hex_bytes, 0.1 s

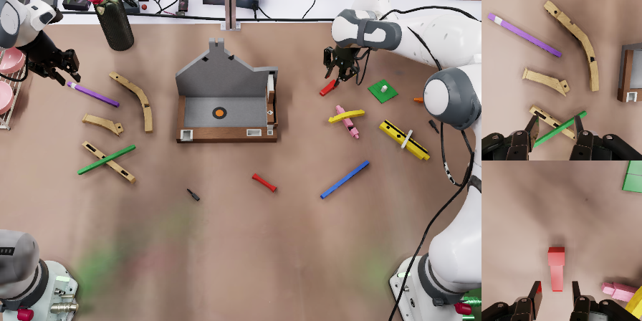R 328 1082 861, -15 98 -13, 66 0 -75, 39. L -468 886 697, 25 97 0, 97 -25 4, 44. Camera 1147, 1 89 45, 100 -1 0

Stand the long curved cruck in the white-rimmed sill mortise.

7FF7FA7FE80080080090F8008008008008008007E5
